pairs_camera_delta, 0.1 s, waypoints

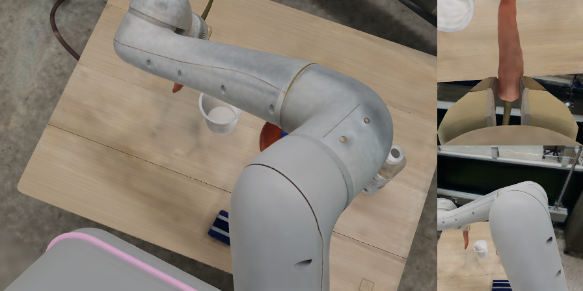R -44 -210 1206, 19 -13 97, -90 -43 12, 25. Camera 1310, 0 -27 -96

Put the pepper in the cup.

position x=+6 y=+8 z=-32 rotation rx=+6.0 ry=+0.9 rz=-6.0 grip=-25
